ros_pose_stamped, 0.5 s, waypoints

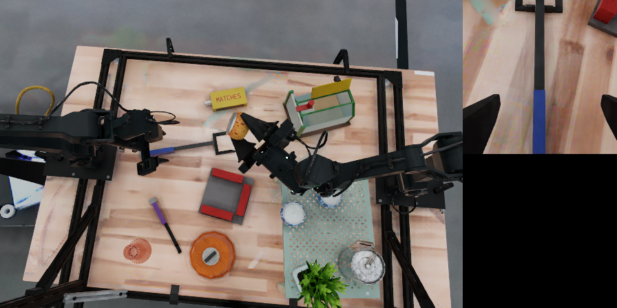R 41 27 318, 59 79 16, 26 -37 89, 62. L 41 240 79, 9 -56 -82, -96 -25 7, 79. Camera -200 25 1005, 25 2 -97, 9 -100 1
right_pose: {position: {x: 0.0405, y: 0.0268, z: 0.3178}, orientation: {x: 0.333, y: 0.556, z: 0.758, w: 0.074}}
right_gripper: {position: 0.0617}
left_pose: {position: {x: 0.0409, y: 0.2404, z: 0.0793}, orientation: {x: 0.762, y: -0.575, z: 0.214, w: 0.206}}
left_gripper: {position: 0.0794}

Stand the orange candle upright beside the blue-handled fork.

right_pose: {position: {x: 0.0405, y: 0.0269, z: 0.3176}, orientation: {x: 0.334, y: 0.556, z: 0.757, w: 0.073}}
right_gripper: {position: 0.0492}
left_pose: {position: {x: 0.0452, y: 0.1281, z: 0.2287}, orientation: {x: 0.667, y: -0.500, z: 0.315, w: 0.454}}
left_gripper: {position: 0.0793}
